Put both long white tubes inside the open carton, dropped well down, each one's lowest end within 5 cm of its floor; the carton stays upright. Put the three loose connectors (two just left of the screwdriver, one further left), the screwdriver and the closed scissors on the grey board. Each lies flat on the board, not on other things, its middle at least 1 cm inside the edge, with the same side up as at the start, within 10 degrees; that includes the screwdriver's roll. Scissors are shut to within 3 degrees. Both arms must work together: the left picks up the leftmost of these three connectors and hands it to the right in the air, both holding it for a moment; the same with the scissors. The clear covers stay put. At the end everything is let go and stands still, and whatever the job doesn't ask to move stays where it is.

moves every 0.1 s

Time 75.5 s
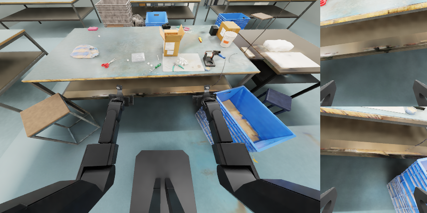C560 R573633350509554584599483501099e581607232 L434632349490554583599517502099e430607231

R494501495498493499500 L493501494499502499500
R491502490496486498500 L485500491499504499500
R493499488496483497500 L476502486498504500500
R496498486496483497500 L469502484498503501500
R491499486496482497500 L473500485499504500500
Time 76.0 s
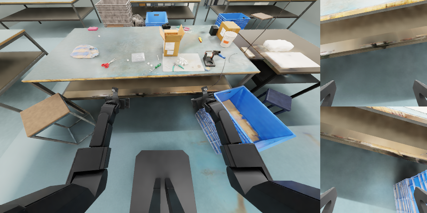C560 R567634345488561578595483528099e590604231 L429634344498557582599513494099e424606227

R489499486497482497500 L476500485499504500500
R490500486497483497500 L475501485498504501500
R491500486496483497500 L475501485498504500500
R490499487496482497500 L475500486498504500500
R491499489496482497500 L474501485498504500500
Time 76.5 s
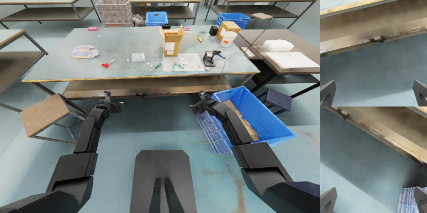C560 R559636337466568565579484559099e601598233 L421635337506559580598511485099e414601221

R492498492497483497500 L474502485498504500500
R493499493497484497500 L474504484498504500500
R493503490495484498500 L474505484498504500500
R493504490495483498500 L473507484497503500500
R494504492495483497500 L473506484497503500500
